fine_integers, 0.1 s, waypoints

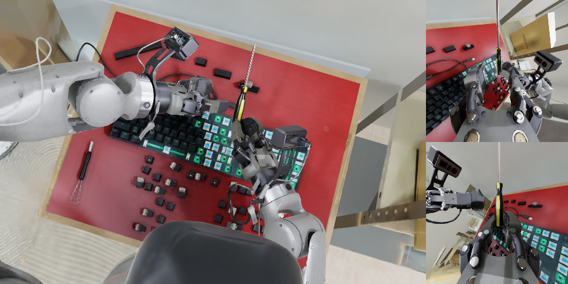R 409 16 154, 76 62 -17, 38 -65 -66, 16. L 432 71 201, 32 -77 -56, -38 -64 66, 47. Camera 182 7 1218, 17 5 -99, 26 -96 0
40940,1565,15355,-19189,495,-12268,1564,43165,7051,20105,22060,-2729,5937,4735

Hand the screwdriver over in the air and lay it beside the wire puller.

41039,1922,15250,-19053,427,-12231,0,43223,6605,19706,22121,-2815,5905,4794
